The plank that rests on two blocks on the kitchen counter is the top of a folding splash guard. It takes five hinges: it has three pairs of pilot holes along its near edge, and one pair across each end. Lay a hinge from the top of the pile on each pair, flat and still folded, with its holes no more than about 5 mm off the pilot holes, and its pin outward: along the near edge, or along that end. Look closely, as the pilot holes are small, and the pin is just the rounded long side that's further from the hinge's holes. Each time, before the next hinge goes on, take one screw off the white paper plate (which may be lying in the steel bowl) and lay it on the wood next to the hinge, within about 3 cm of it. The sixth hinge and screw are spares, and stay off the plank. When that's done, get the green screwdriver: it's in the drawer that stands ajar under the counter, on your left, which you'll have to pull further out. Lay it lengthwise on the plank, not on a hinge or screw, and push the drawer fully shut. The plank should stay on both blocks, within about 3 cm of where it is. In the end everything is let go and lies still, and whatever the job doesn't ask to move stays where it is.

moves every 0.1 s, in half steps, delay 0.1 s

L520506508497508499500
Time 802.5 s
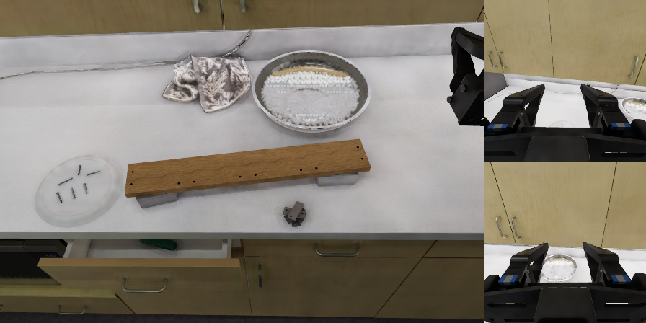C552 R561557340491492599600500509065 L406558316481494598598503519065

L539512514494516499500
L563522520492524498500
L573530525488528496500
L573530525488528496500
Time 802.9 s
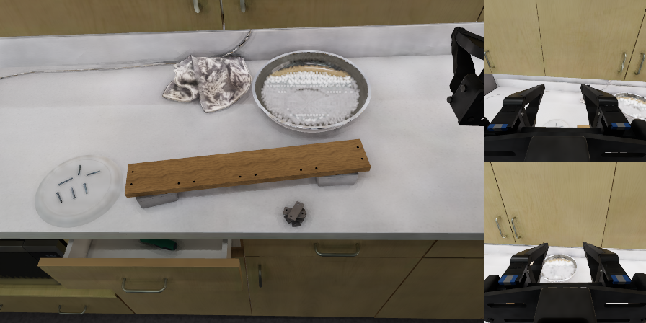C552 R561557340491492599600500509065 L413560318491497600600503509065

L571534521485526496500
L571534519485526496500
L573534517484526494500
L570534517483524493500
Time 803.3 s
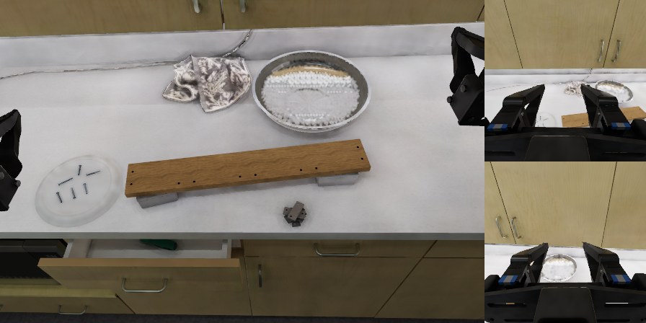C552 R561557340491492599600500509065 L426567321508506599600501492065

L569536515481522494500
L567538512479520495500
L566540510478518493500
L565546509475518493500
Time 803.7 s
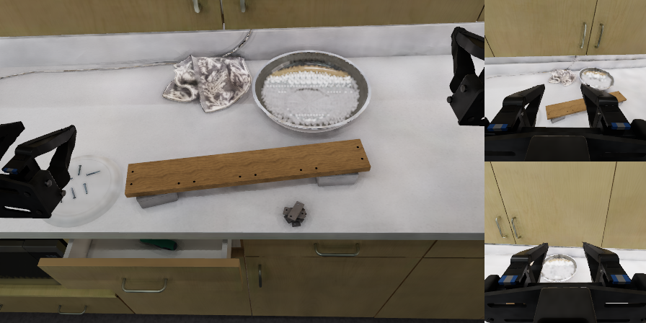C552 R561557340491492599600500509065 L437574323520517596598496480065

L556542507477514494500
L554546504474512494500
L554548504470512492500
L546540502474510494500
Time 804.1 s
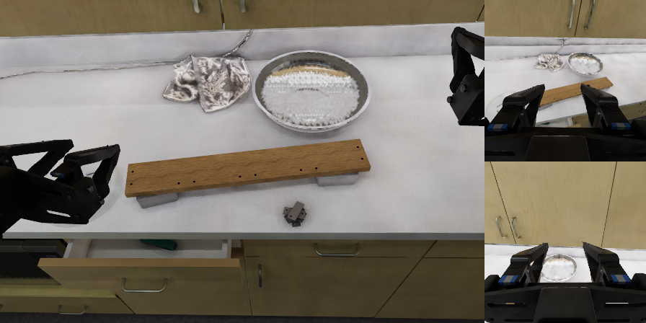C552 R561557340491492599600500509065 L448585324531534589595488472065

L543542499472506495500
L547550497469506494500
L539538497477504494500
L539540497474502494500
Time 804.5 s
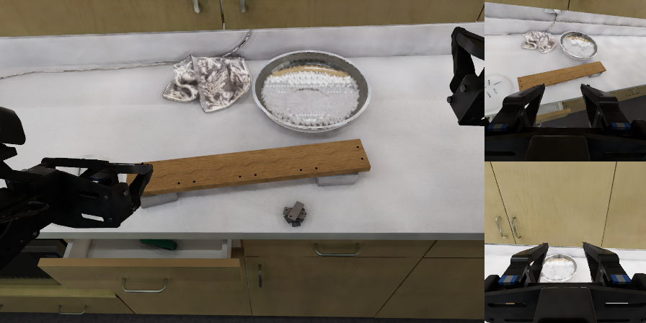C552 R561557340491492599600500509065 L456595323535549580593481470065

L542546498465500492500
L534532496474500494500
L534534496472496495500
L538542495468494496500
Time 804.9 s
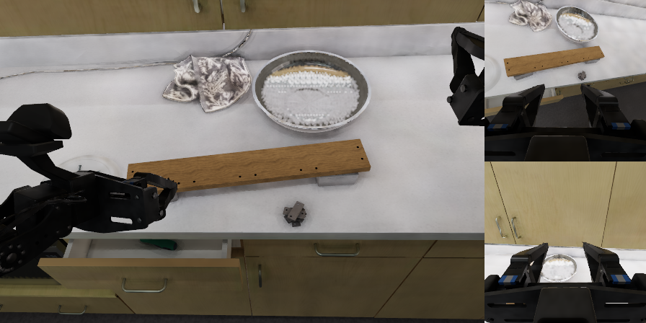C552 R561557340491492599600500509065 L462604321537562569593473475065

L544552494462494497500
L543550492461492500500
L540546494461488500500
L538544495462486502500
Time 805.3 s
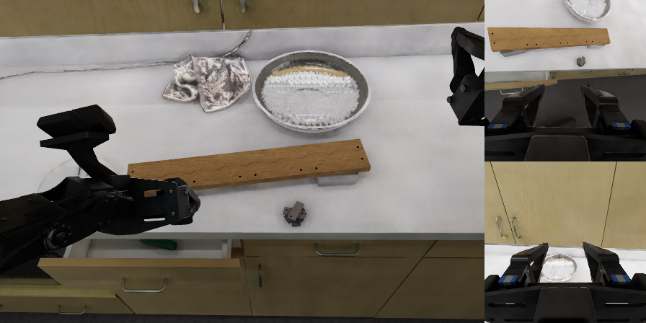C552 R561557340491492599600500509065 L469614319534577553594467488065

L538540498462482502500
L538536498463480503500
L537532501466478504500
L535530505467476506500
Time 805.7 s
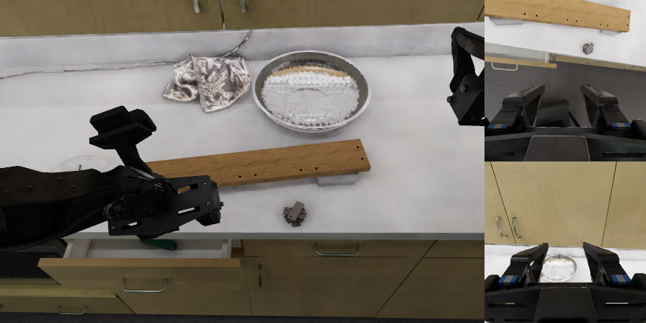C552 R561557340491492599600500509065 L475623317527590535594468508065

L535524508470474506500
L536522509471472508500
L537518511472470509500
L536516514474470508500
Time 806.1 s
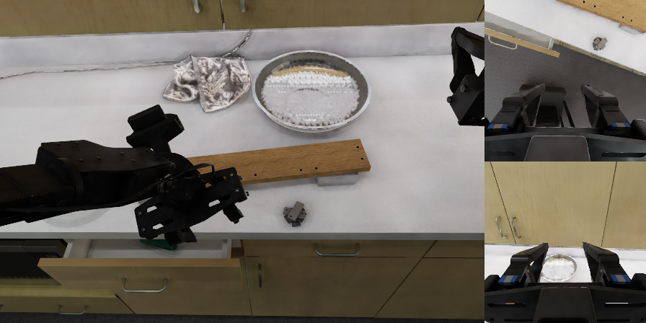C552 R561557340491492599600500509065 L481630317517597519592477531065

L537512518477468509500
L539508521478466510500
L542506525481464511500
L543504526482464513500
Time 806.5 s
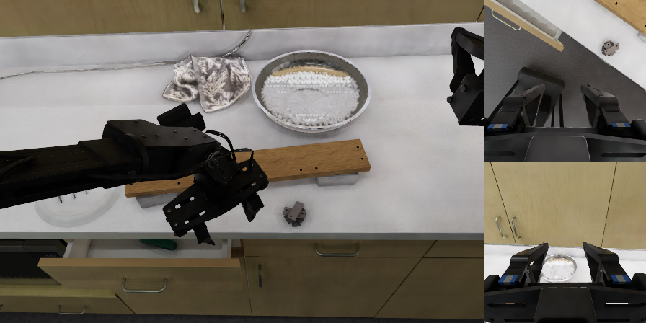C552 R561557340491492599600500509065 L486634318509599507586489549065

L543500531485462513500
L546498534488462514500
L555498544494464509500
L561496553501468504500
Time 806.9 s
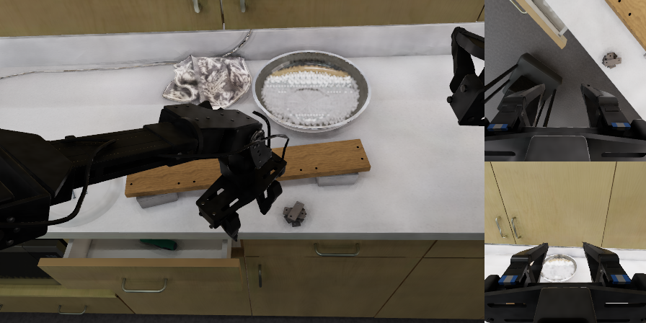C552 R561557340491492599600500509065 L495638323498600495570505571065

L555492552504474502500
L555494552506480498500
L559496557511484495500
L562498561513486494500
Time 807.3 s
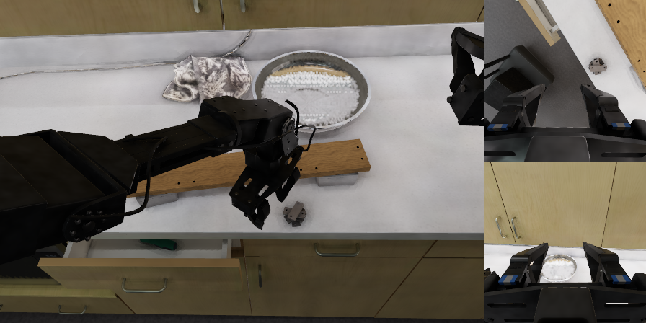C552 R561557340491492599600500509065 L505643331497600494558507581065

L548488545510490493500
L545494544510494493500
L550504551513496491500
L555508552513496491500
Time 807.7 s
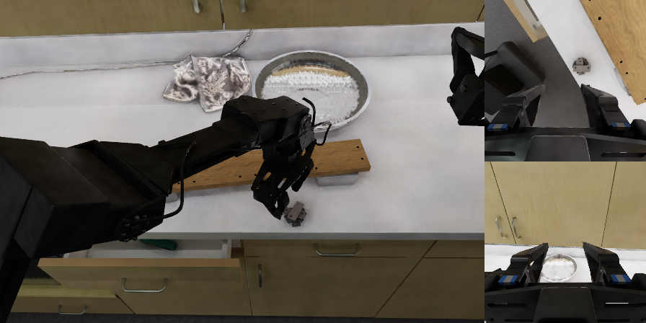C552 R561557340491492599600500509065 L513648339500600497554502584065

L543498541511498492500
L531498527508498494500
L518500519505498497500
L513500515
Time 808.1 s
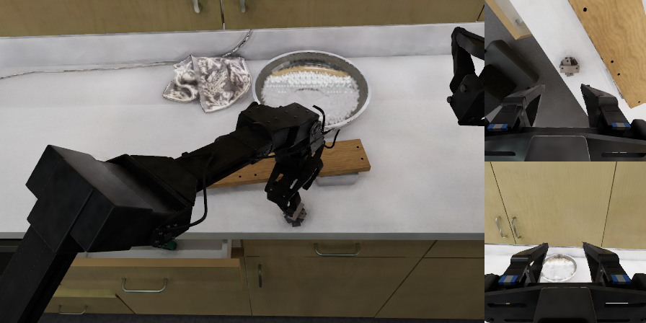C552 R561557340491492599600500509065 L518655343502600500553499585065

L512494514
L512488514505500497500
L513482515
L512480514
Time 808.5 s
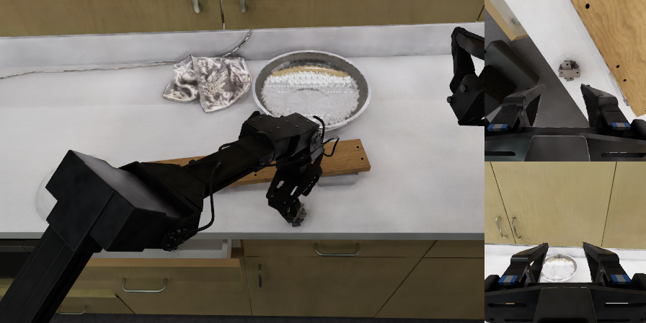C552 R561557340491492599600500509065 L518660344501600499553500585065

L512480514505498497500
L514480512
L514478512
L514472512
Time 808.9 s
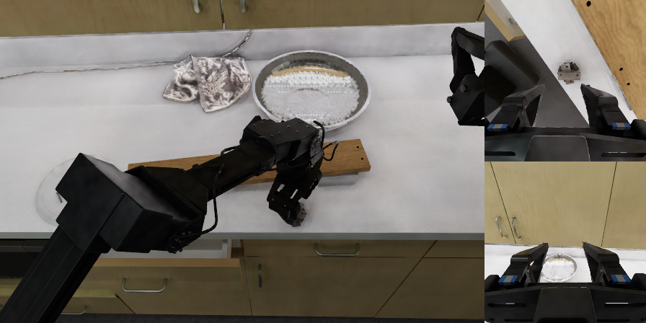C552 R561557340491492599600500509065 L518663344501600498553501585065

L512466514
L512464514
L512464514
L512464514
L512464514
L511464512
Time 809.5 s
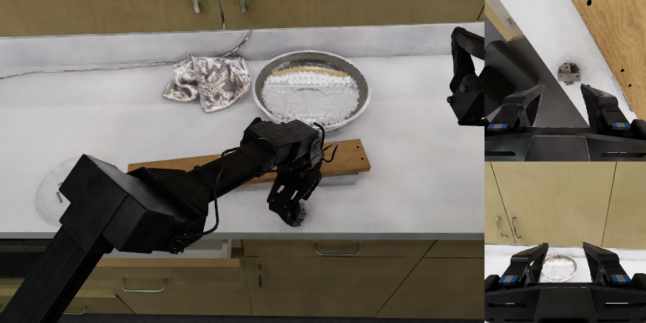C552 R561557340491492599600500509065 L519664344501600498553501585065

L510468510
L508474509
L506484505
L502492503
